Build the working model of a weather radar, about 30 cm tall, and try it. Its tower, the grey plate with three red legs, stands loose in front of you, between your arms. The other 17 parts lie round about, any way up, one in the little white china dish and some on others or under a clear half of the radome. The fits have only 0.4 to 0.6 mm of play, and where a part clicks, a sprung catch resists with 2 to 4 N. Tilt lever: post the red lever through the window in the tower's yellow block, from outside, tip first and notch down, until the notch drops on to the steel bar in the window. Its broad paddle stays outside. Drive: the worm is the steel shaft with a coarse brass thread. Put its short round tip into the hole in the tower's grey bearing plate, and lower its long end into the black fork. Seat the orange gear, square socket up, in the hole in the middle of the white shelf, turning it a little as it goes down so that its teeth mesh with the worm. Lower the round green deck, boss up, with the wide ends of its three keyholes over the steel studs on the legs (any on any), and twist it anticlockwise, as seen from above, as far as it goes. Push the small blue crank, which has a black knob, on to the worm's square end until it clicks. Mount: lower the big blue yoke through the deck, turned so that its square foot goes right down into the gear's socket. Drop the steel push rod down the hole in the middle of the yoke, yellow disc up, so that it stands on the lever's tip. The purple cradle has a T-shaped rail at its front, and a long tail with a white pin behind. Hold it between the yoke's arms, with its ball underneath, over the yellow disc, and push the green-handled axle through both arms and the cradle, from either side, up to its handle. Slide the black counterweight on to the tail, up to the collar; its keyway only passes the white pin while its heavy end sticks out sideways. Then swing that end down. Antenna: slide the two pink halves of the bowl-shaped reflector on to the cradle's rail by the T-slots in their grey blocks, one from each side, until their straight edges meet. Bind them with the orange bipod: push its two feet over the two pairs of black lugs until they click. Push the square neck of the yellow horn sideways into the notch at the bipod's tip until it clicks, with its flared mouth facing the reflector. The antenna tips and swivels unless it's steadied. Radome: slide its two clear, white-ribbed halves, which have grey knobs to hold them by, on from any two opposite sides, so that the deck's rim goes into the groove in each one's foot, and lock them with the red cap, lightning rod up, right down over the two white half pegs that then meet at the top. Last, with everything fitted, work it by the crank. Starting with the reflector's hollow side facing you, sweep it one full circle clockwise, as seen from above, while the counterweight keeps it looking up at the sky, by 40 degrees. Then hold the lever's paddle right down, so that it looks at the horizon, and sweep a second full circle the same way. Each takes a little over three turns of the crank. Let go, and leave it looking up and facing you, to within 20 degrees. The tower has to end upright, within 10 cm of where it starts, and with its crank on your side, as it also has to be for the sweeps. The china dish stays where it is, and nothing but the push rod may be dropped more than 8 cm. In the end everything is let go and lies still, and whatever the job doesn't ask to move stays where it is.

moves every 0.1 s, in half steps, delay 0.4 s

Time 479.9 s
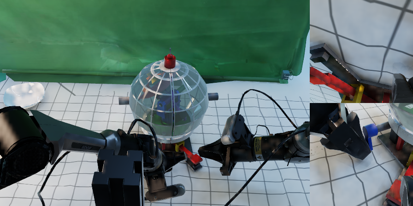C540 R533663396415542532536500593000 L509675394518583553404526491013

L492446498
L478444499
L464456498
L454470497
L448490497
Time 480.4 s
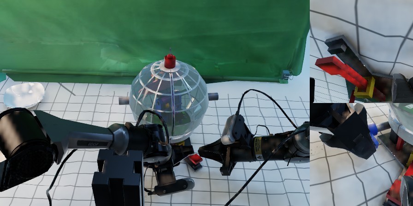C540 R533663396415542532536500593000 L512670394517584552404525491013

L448504497
L454522499
L460534498
L472544500
L484550501
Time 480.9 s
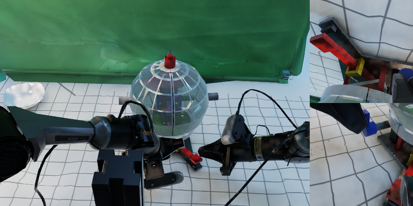C540 R533663396415542532536500593000 L505664393519583552404527492013

L502550502
L516552501
L532540500
L540528502
L544510502
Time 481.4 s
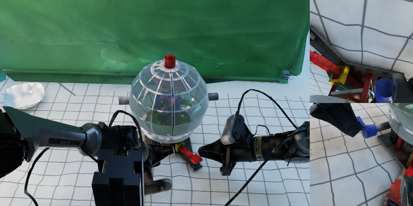C540 R533663396415542532536500593000 L501670393520583553404527493013

L546496501
L538480500
L534468500
L524458499
L516450497
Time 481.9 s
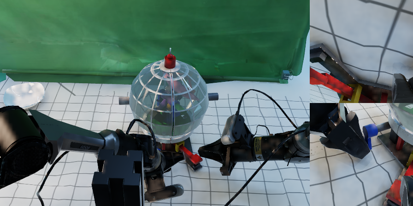C540 R533663396415542532536500593000 L509675394519583553404527492013

L498448498
L482442499
L468450500
L456464496
L450484497
